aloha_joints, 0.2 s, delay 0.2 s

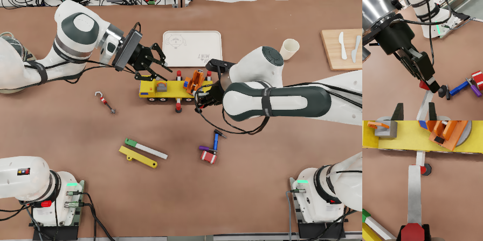R joints 34 -5 23 -144 45 157 13, 285 -62 202, 2 47 -88, 9 -88 -46, 20. L joints 6 -6 -39 -131 -73 115 145, 343 65 331, -30 -80 -52, -75 53 -38, 30. Camera -86 10 1033, 35 1 -94, -1 -100 -1
[0.108, -0.113, -0.688, -2.292, -1.268, 2.011, 2.536, 0.34, 0.594, -0.089, 0.394, -2.510, 0.782, 2.747, 0.225, 0.23]

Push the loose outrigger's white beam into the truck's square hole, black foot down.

[0.109, -0.142, -0.685, -2.306, -1.257, 2.006, 2.530, 0.34, 0.485, -0.004, 0.505, -2.605, -0.164, 2.949, 1.104, 0.00]
